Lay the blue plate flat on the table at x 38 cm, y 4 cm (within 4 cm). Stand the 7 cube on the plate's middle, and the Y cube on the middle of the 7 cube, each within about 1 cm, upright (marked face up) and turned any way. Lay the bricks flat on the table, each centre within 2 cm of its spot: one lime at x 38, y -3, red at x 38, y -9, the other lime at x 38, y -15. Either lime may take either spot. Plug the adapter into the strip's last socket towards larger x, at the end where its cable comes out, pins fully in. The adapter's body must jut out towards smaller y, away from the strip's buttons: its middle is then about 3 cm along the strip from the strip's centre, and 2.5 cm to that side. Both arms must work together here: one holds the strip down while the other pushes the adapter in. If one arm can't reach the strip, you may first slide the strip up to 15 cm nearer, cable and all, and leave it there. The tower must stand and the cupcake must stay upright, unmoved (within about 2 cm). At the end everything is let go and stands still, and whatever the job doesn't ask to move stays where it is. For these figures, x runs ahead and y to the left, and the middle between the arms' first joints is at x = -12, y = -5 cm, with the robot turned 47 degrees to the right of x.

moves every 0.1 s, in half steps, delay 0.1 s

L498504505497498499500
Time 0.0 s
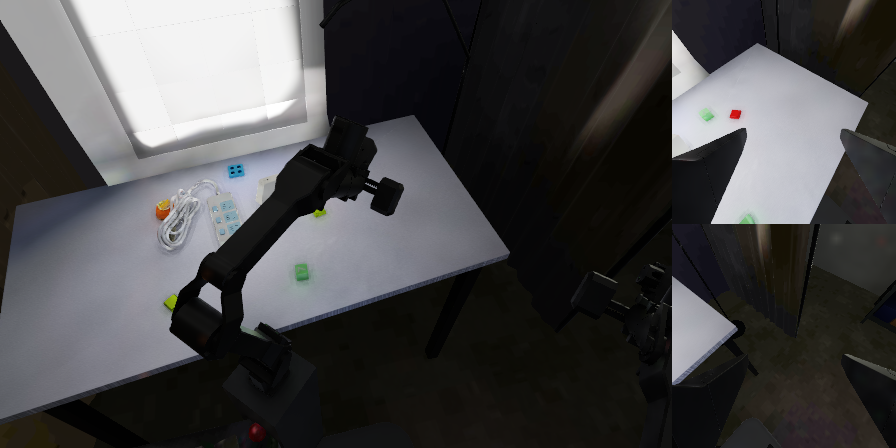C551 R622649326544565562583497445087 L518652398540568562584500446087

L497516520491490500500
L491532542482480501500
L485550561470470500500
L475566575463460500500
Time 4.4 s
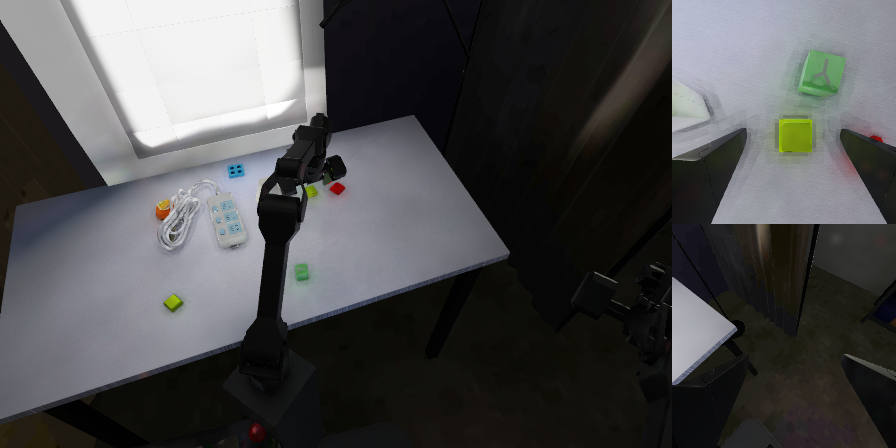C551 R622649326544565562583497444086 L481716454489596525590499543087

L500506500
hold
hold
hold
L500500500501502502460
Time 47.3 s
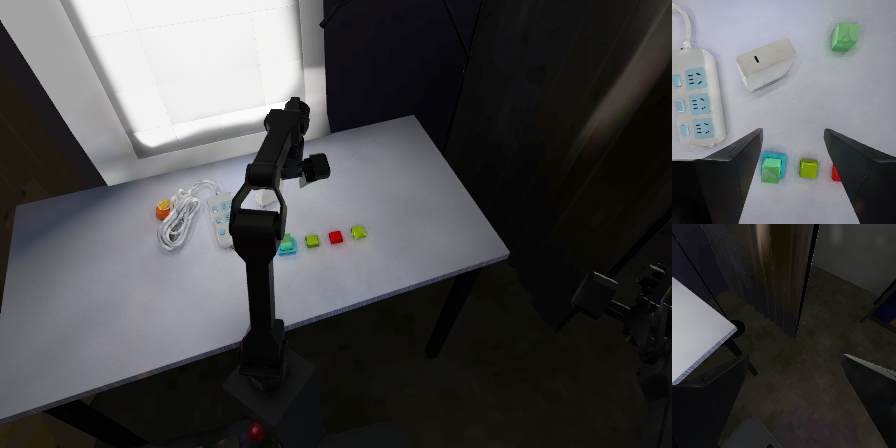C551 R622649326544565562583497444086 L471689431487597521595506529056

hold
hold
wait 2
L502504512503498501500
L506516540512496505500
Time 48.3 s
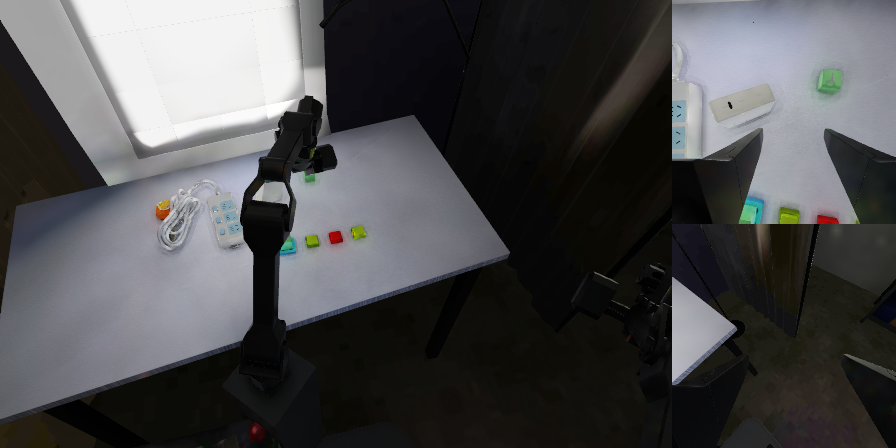C551 R622649326544565562583497444086 L475697451479590538592506538056

L537540596535486506500
L530532575530488504500
L520518546519494501500
L509506520509498500500
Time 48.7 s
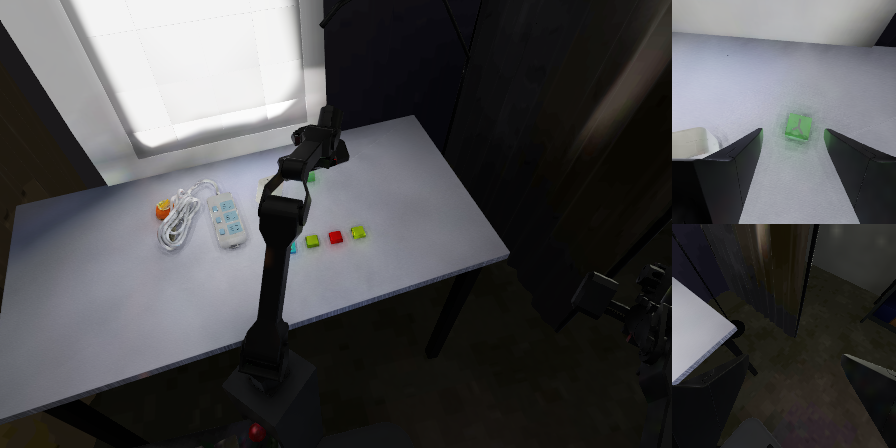C551 R622649326544565562583497444086 L481704466472580554589501545056

L503498505
hold
hold
hold
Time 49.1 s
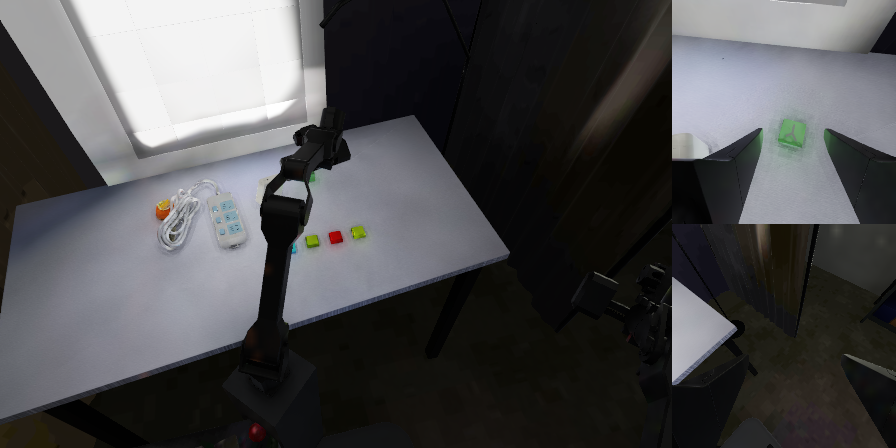C551 R622649326544565562583497444086 L481704467472579554589500545056

hold
L499510503
L497518504
L498516501
L498516501
L498514505
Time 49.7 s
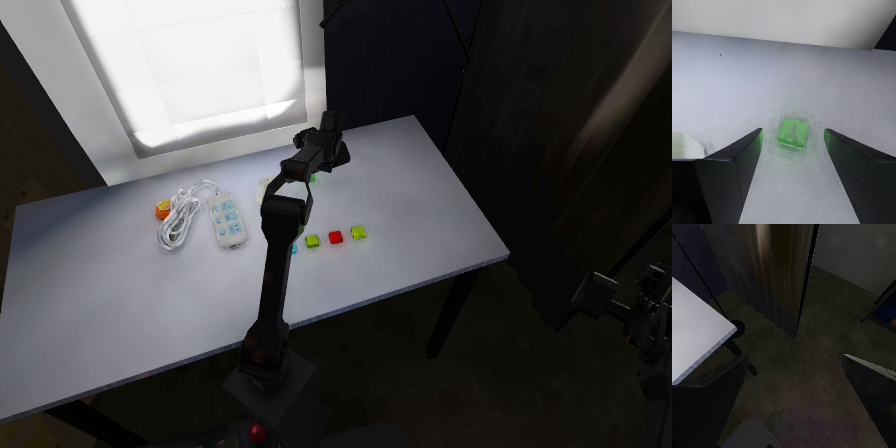C551 R622649326544565562583497444086 L480706467472579555589500545056

L499514503
L501516502
L499514503
L502514504
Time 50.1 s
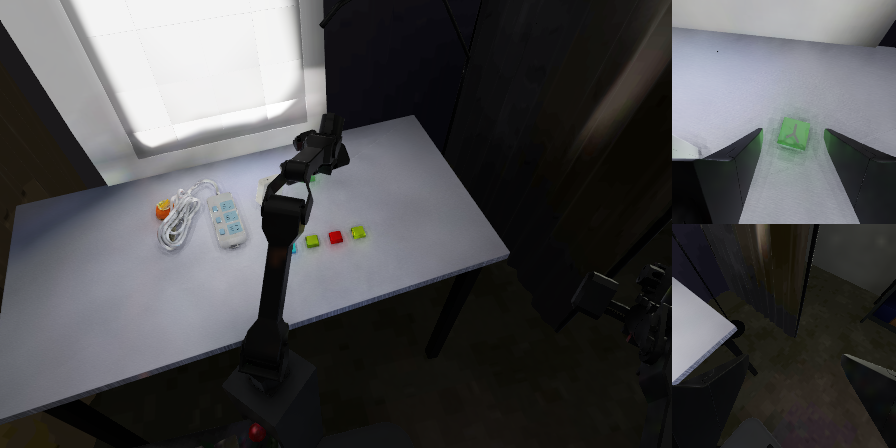C551 R622649326544565562583497444086 L480709468472579555589500546056

L499510503
L499510503
L499510503
L499510503
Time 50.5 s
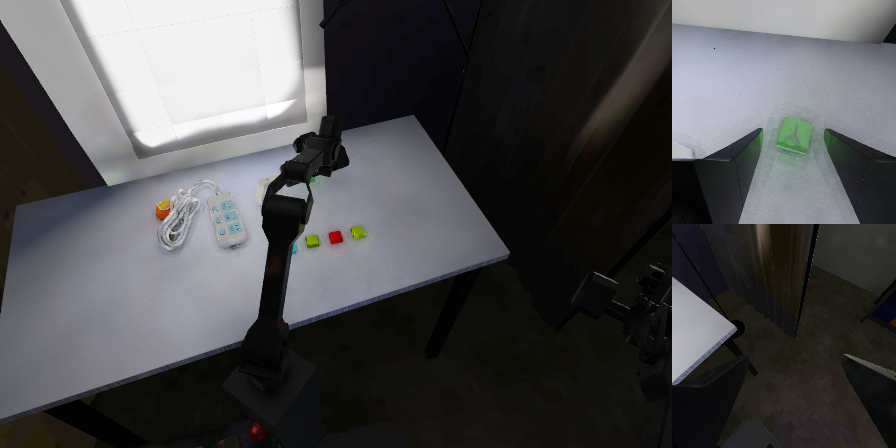C551 R622649326544565562583497444086 L480711468472579555589500546056

L499510503
L499510503
L499508503
L501508502
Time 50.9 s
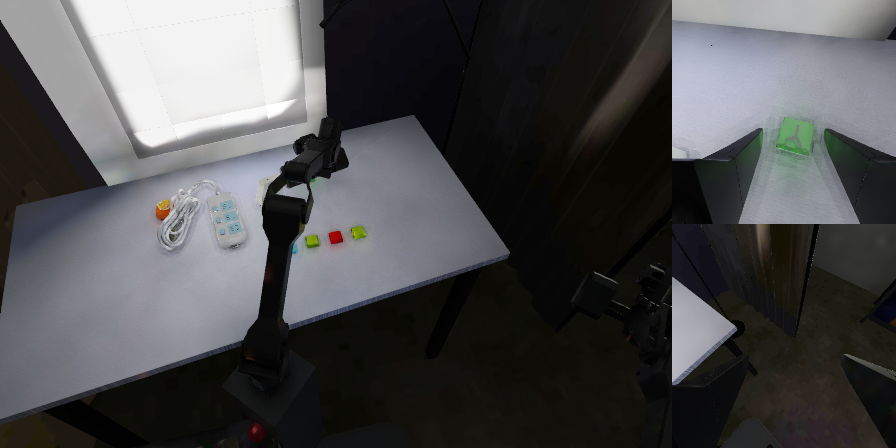C551 R622649326544565562583497444086 L480713469472579555589500546056

L500508504
L500508504
L499510503
L499508503
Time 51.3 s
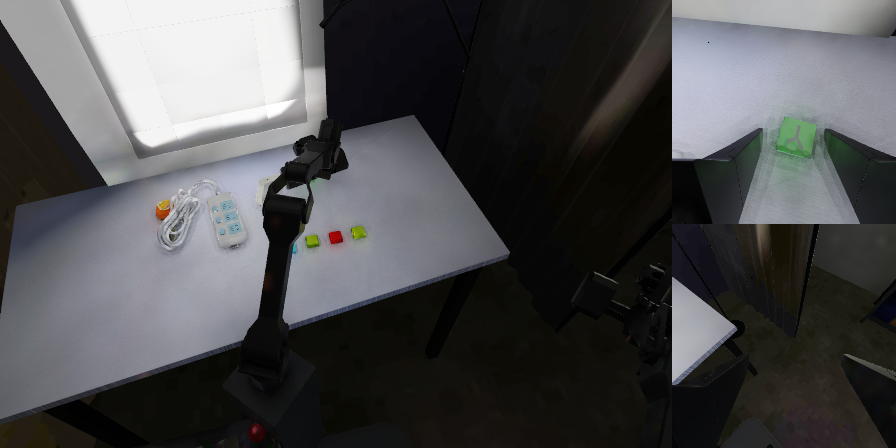C551 R622649326544565562583497444086 L479714469472579555589500546056

L499508503
L499504503
hold
hold
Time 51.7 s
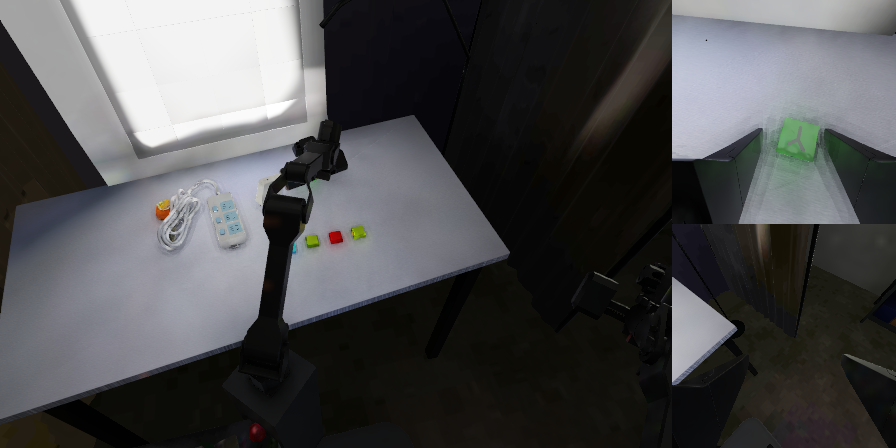C551 R622649326544565562583497444086 L479715470472579554589500546056

hold
hold
L502500499500500500463
L500500500500500500463
L500500500498500501479
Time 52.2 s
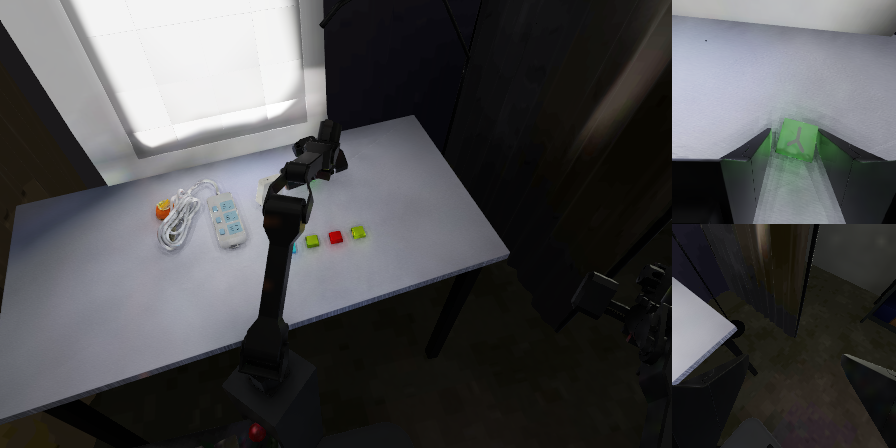C551 R622649326544565562583497444086 L479715470472579555589500546029

L500500500500500500492
L500500500500500500492
L500500500500500500492
L500490500
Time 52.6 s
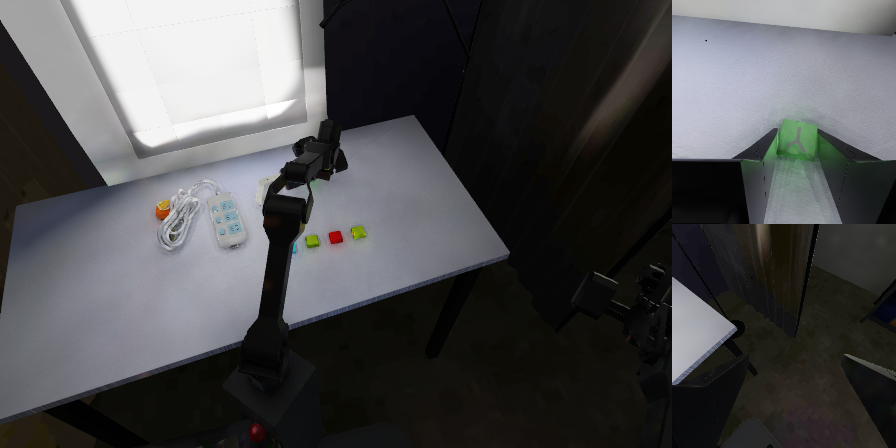C551 R622649326544565562583497444086 L479715470472579554589500546029

L500484500
L498470492
L495460482500502500490
L488448454500508500490
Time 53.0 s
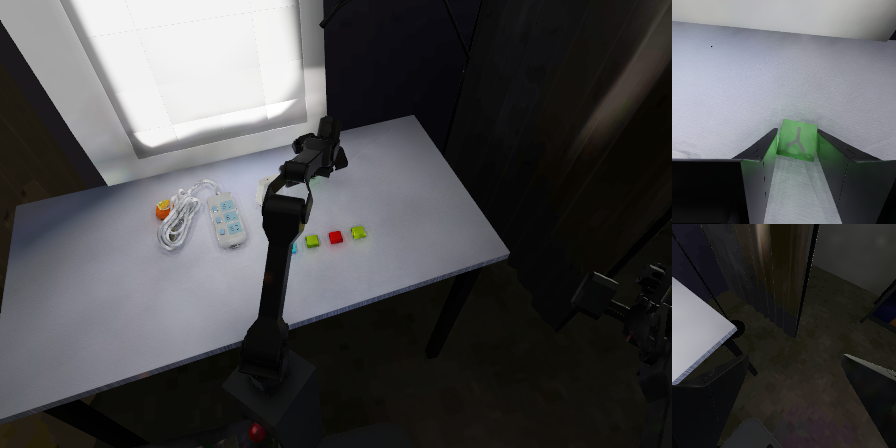C551 R622649326544565562583497444086 L479711469472579554589500545029

L483442427498510501490
L487462450500506500490
L496488484
hold
